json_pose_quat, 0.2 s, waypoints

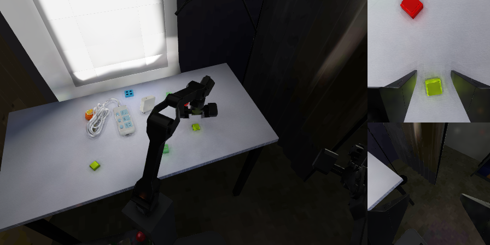R 352 -253 274, 76 -2 -65, -1 -100 1, 86. L 445 314 43, 22 17 -96, 60 -80 0, 56. Camera -167 -27 864, 52 35 -78, 55 -83 0
{"right": {"position": [0.352, -0.253, 0.274], "rotation": [0.007, 0.908, -0.004, 0.418], "gripper": 0.086}, "left": {"position": [0.445, 0.314, 0.043], "rotation": [0.046, -0.938, -0.315, -0.135], "gripper": 0.056}}

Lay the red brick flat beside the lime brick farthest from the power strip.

{"left": {"position": [0.466, 0.334, 0.045], "rotation": [0.038, -0.961, -0.239, -0.131]}}
